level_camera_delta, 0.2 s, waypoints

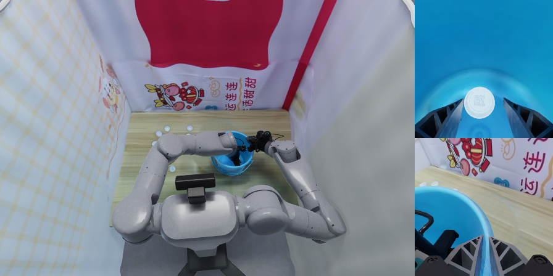R 183 1073 602, -56 54 63, 79 12 60, 4. L 137 1223 546, 31 95 9, 29 -1 -96, 42. Camera 1248, -2 87 49, 100 2 0

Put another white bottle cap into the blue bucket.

R500500500501501500496 L490460500501500500501
